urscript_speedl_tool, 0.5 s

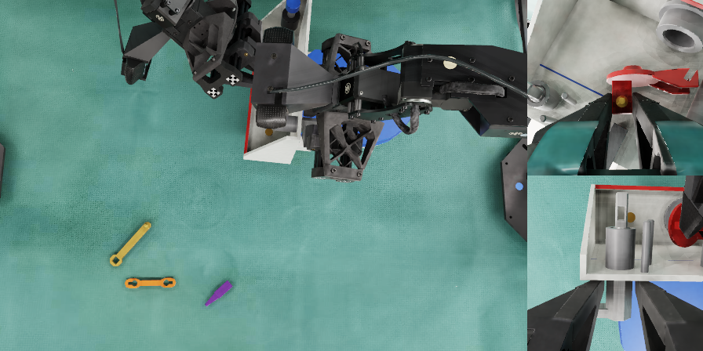R 83 608 185, -31 95 9, 9 -6 99, 18. L 41 636 250, 69 62 -38, 8 46 88, 14. Camera 801, 4 98 20, 100 -4 0

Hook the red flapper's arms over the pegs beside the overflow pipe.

speedl(in_tool([0.000, 0.000, 0.000, 0.00, 0.00, 0.00]), a=5) # right
rq_move(255) # right
speedl(in_tool([-0.017, 0.034, -0.015, 0.00, 0.00, 0.00]), a=5) # left
rq_move(255) # left
